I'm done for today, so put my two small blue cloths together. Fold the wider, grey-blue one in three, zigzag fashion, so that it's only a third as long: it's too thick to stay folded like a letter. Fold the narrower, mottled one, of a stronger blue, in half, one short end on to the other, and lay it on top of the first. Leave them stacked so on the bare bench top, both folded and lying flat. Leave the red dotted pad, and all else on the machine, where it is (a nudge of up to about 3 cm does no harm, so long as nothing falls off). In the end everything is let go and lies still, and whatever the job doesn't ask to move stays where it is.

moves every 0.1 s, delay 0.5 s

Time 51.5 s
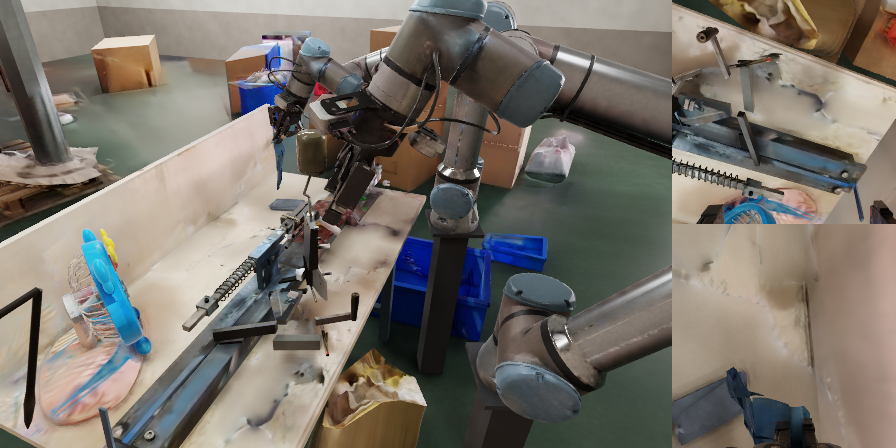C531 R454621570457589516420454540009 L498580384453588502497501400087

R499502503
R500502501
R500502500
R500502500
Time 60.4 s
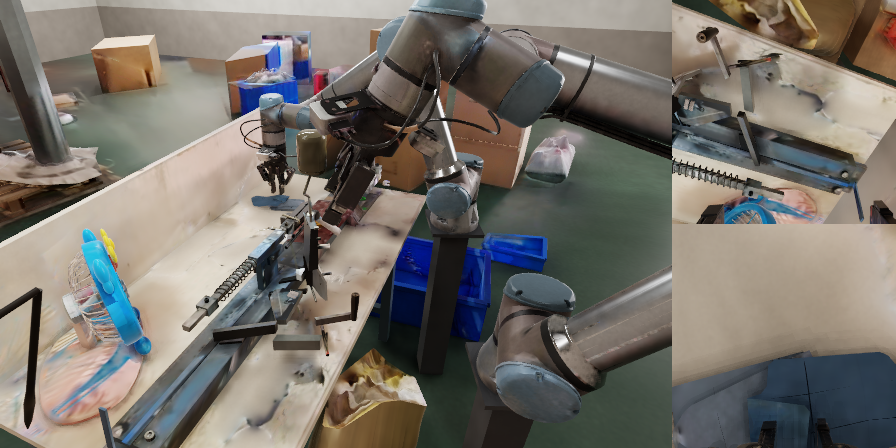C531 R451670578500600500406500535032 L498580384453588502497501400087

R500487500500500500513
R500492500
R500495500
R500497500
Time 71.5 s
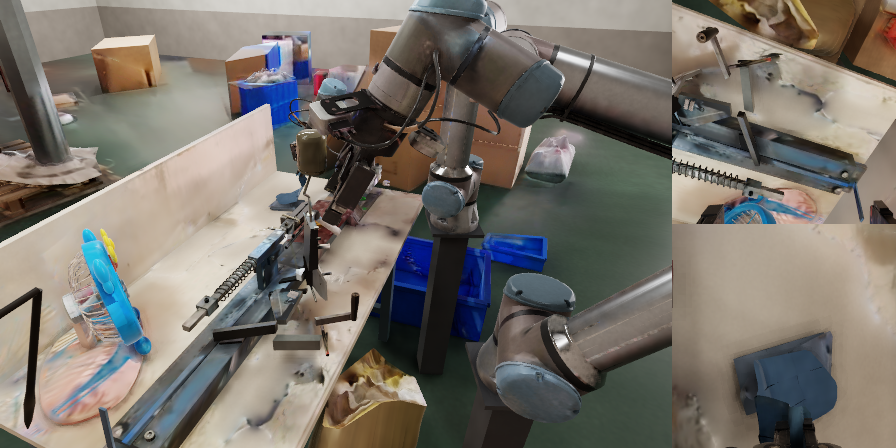C531 R472652575464593513413462532009 L498580384453588502497501400087

R504501500
R504501500
R504501500
R504501500500500501490
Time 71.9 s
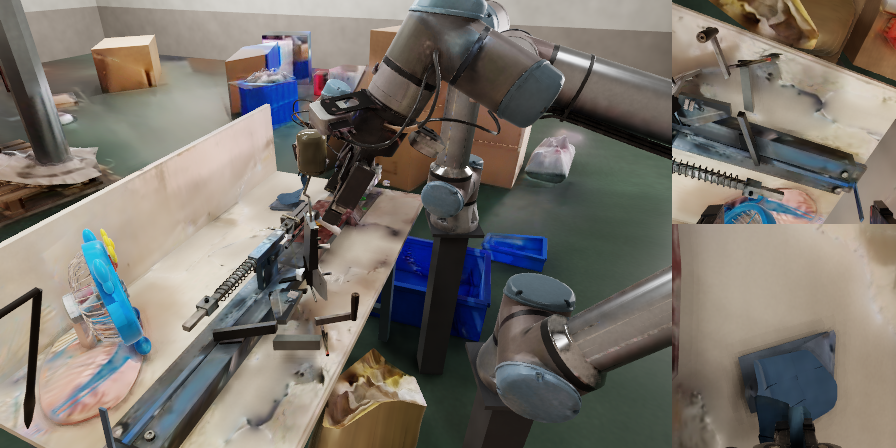C531 R473652575463592513413461531009 L498580384453588502497501400087

R504501501
R504501501500500502490
R504501501
R504501500
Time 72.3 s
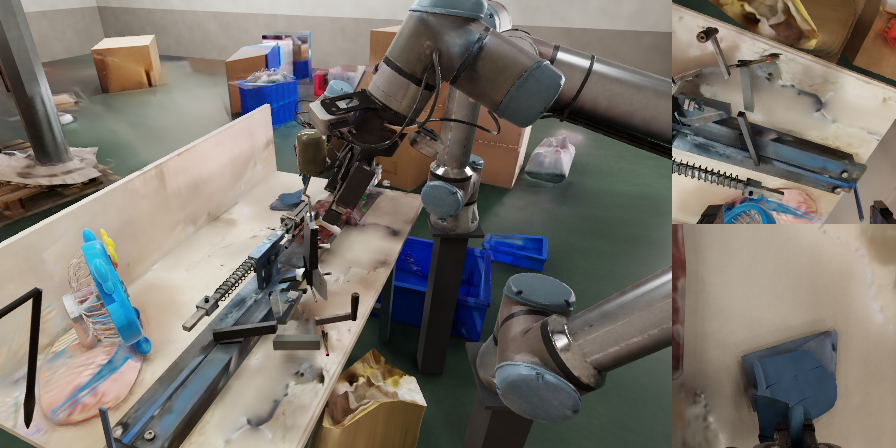C531 R474652575462592514414460531009 L498580384453588502497501400087

R503500500
hold
hold
hold
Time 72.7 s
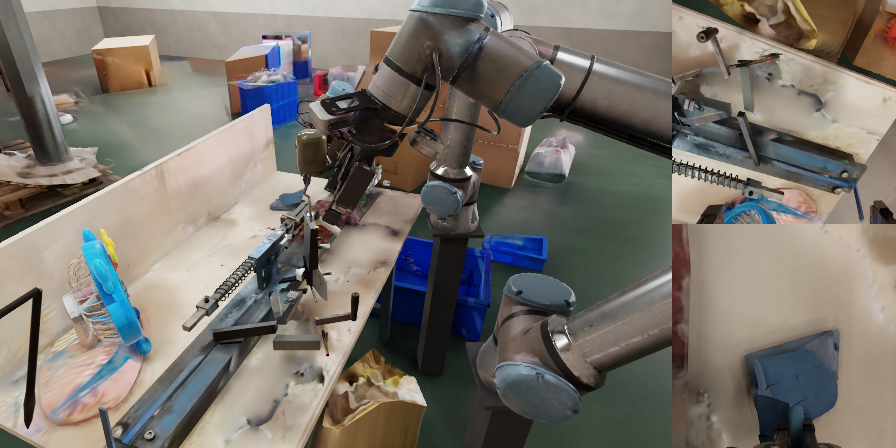C531 R475652575461591514414459531009 L498580384453588502497501400087

hold
hold
R494501501498499494490
R489501501496499487491
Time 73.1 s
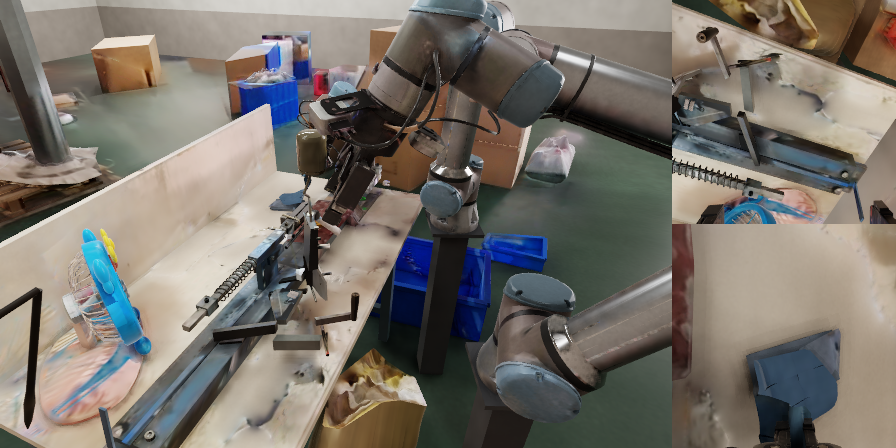C531 R476652575460591514415458531009 L498580384453588502497501400087

R487501501495499485491
R484501501493500480491
R482502501492500477491
R484502501493500480491
R483503501492500478491
R483504501492500477491
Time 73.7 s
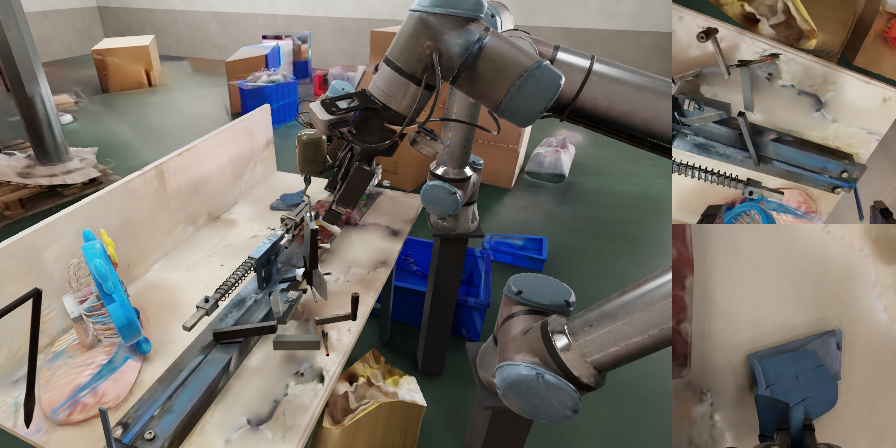C531 R475652575464592512413462531009 L498580384453588502497501400087

R485504501493500480491
R485507501494500481491
R486509501494500483491
R487511501495500485491
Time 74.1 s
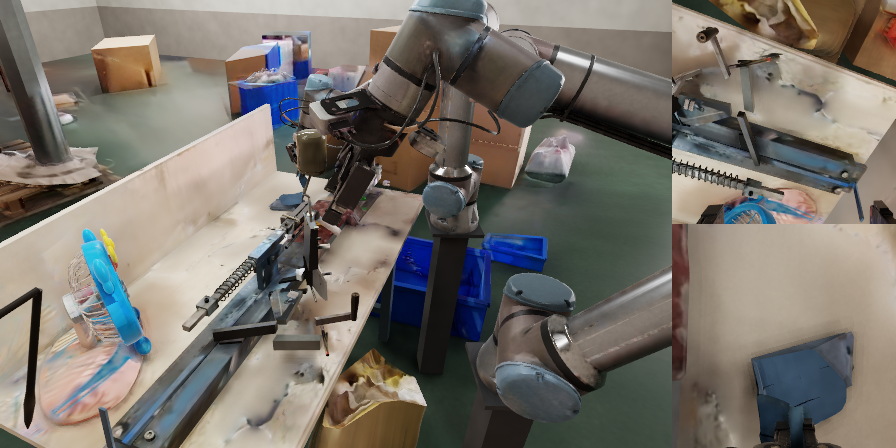C531 R471653575480598507408479533009 L498580384453588502497501400087

R487512500495500487491
R488512500496500488491
R491510500497500491491
R491509500498500494491
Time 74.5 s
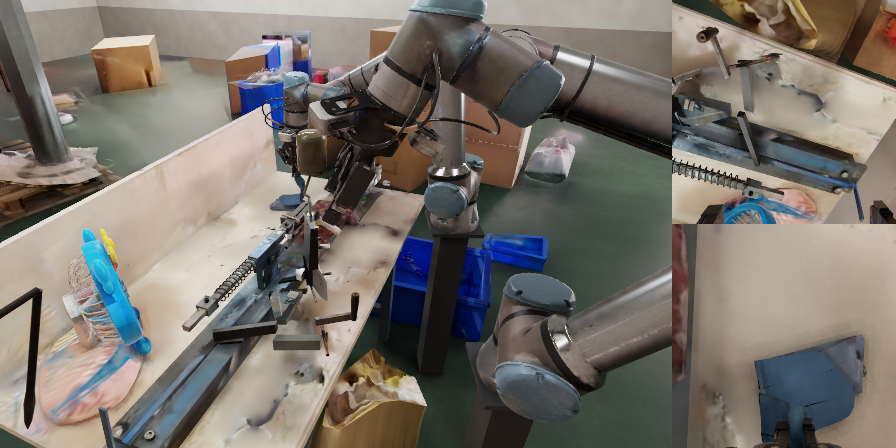C531 R467654576497600501406497533009 L498580384453588502497501400087

R492508501499500496491
R491507501
R491507501
R492506501
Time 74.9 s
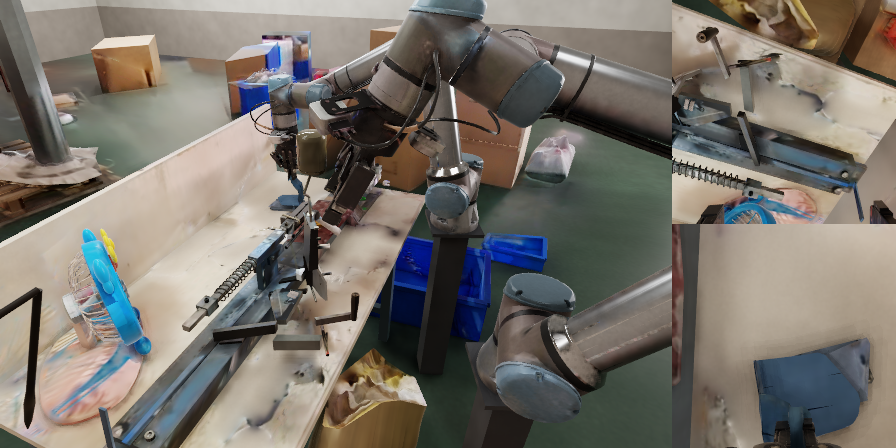C531 R464657576509600497406509533009 L498580384453588502497501400087

R492506500
R493505500
R493505500
R494504501500500501491
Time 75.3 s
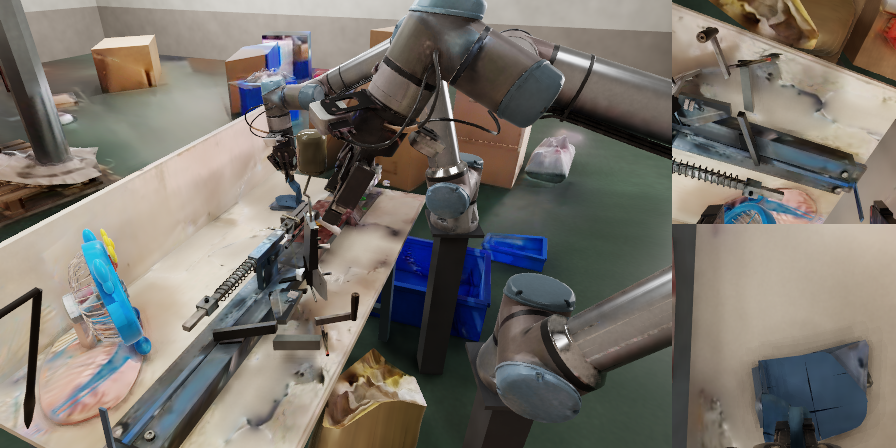C531 R462658576512599495407513533009 L498580384453588502497501400087

R494504501
R494504501
R495504500
R495503500
